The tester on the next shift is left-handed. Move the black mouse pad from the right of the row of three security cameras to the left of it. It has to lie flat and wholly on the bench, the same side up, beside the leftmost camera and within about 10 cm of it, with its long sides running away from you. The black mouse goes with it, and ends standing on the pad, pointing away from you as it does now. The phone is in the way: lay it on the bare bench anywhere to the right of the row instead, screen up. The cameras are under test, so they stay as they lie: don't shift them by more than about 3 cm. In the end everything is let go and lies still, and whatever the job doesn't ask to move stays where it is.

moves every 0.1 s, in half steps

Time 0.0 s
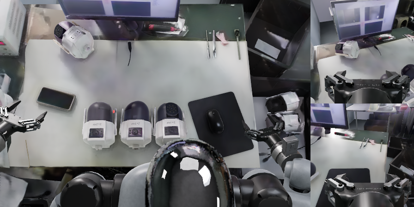C571 R596775332479557579597501525102e588737186 L395740332530559575593500463102e400705191

R494504497500498500500 L499514508498498500500
R486508497498496500500 L498528518496494502500
R469516493494492497485e531470489 L502556538494488501500e474474517
R457522490494490497485e541462488 L505580553492484501500e461468530
R445526484492486497477 L509598553488484503500
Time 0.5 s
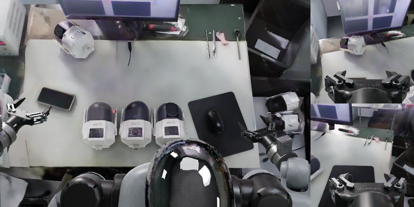C571 R590779330476560576595500530088e593733184 L394752341521563575596500473102e394702196

R445528484492486497486 L507596553488484503500
R445524486492486495480 L509584551488484501500e450490559
R445526486492488497486e536476502 L505580547488484501500e447476565
R445524486494486497479e542476504 L498584540488484503500
R444528482492486497486 L496586538488482501500
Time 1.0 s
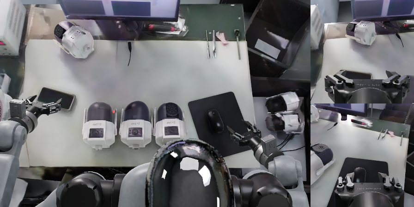C571 R579785327470565570592499540063e600728185 L395772352510570571599500487102e383702210

R443526484492486495480 L497566532492480501500e459480568
R443524486492486497486 L498550524492480499500e463466563
R445522488494486497479 L499540512490478499500
R447524489494486497486e544494525 L495530510492472497500
R445526486494486497480e549496529 L499522510494472495500
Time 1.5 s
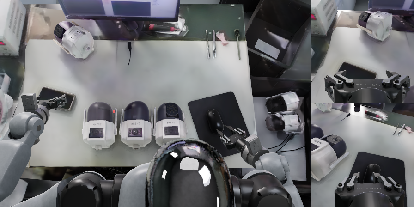C571 R566791324466570562587499550033e608728189 L393784358496575566600498509102e376699224

R443526484492486495486 L503520510494472495500e481482550
R453524489492488497483 L501520510494472497500e478474558
R460516496496490500490 L501522506494472497500
R472518499496492498490 L500524504494470495500
R476520498496494498494e529506531 L499522508494468495500
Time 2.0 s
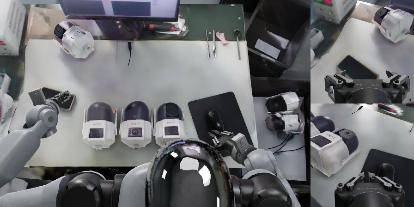C571 R555797322462574555581499558009e615731196 L393790360480579558592495538102e371695240

R478518500496494498489e533504533 L497522510492466495500
R478520498496492498493 L495522510492466497500
R482516502498494500500 L493522509492466497500
R486516503e535496534 L493524507492466497500
R484522502498498498500e547492547 L489522509492464497500
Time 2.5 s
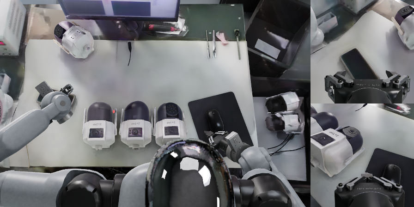C571 R550801322461576552579499561000e622732204 L392796362468584544575494566102e370687264

R478526502496494498500 L489522507492464497500
R477528506496494500500 L489524505492464497500
R481530510 L489522507492466497500
R483532510498496498500 L489520507494466497500
R483532508e527510555 L489518507494466497500
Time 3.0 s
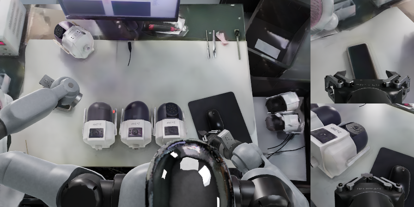C571 R545808324460577549577499564000e629735216 L391802363460588526550497586102e374681284

R485530511498496498500e525510555 L491518505494468497500
R483530510496494498500 L489514507494472497500e511524529
R487528513 L489514505496476498500e504532517
R491526513 L491514505496478498500
R493520507498498500500 L496510502496484500500
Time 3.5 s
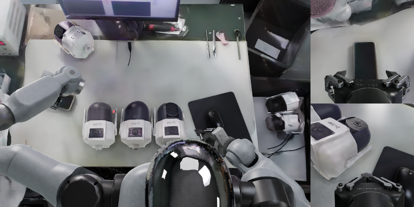C571 R542814327459578547575500566000e632737225 L390805363458590513530500595102e377685292

R493512505e513498529 L496504504500490500500
R498506502e514494524 L496502500e497516494
Le495514491
hold
hold
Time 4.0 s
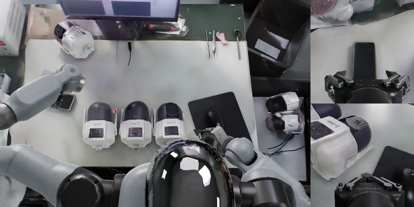C571 R541815327459579546575500567000e633737228 L390806364458590512527500596102e377686292

hold
hold
hold
R500504500
R500510500
R500512500
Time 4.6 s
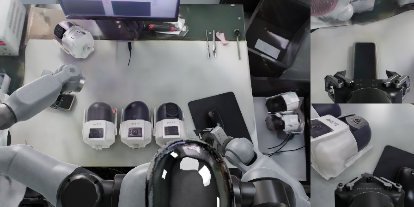C571 R542816327459579546575500567000e633737228 L390805364458590512527500596102e377686292

R500510500e518488522
R500510498e521484528
R504512498
R500512498
R500512500
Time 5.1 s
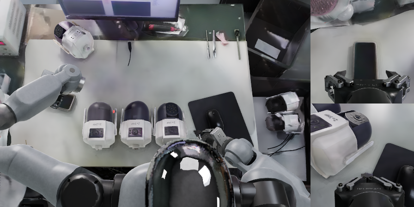C571 R542819327459579546575500567000e636736232 L390806364458590512527500596102e377686292

R500510500e512492521
R500512500e515488526
R502512500
R500512500
R500510500
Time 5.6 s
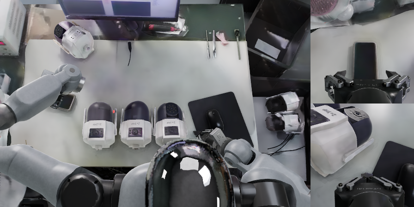C571 R542822327459579546575500567000e638735235 L390806364458590512527500596102e377686292

R500512500e508494519
R498510500e512492523
R502510498
R504508496
R500500500500500500500
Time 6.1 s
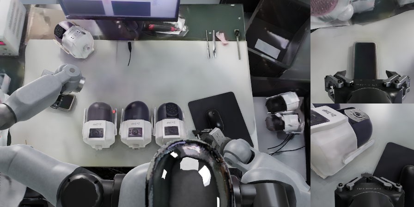C571 R541822328458578547575500567000e639734238 L390806364458590512527500596102e377686292

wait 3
R504502500
R506502505
R511502511
R516502516e514486522
R522502520e515482526
R522504520
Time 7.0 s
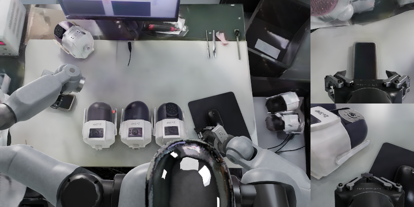C571 R543822331458578547574500567000e641732242 L390806364458590512527500596102e377686292

R520506520
R522506520
R526506523
R528506523e512484521
R528506521e514482524
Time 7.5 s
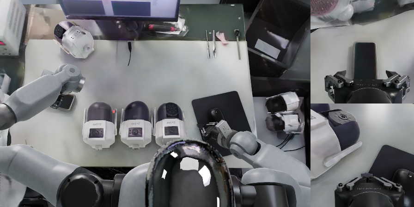C571 R547822336457577547574501567000e642730245 L390806364458590512527500596102e377686292

R528508521
R524508519
R524508519
R528508519
R530508519e508486517
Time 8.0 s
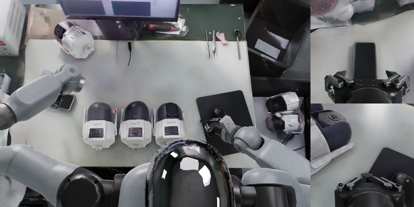C571 R551822340457577547574501567000e643728248 L390806364458590512527500596102e377686292

R530504521e510484519
R528504521
R526504519
R524506519
R526504521
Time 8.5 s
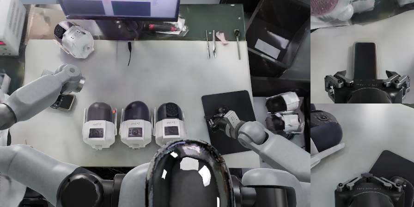C571 R556822345457577547574501567000e645726251 L390806364458590512527500596102e377686292

R526504521
R526504519
R526502521e507486515
R526502521e506486517
R524506519
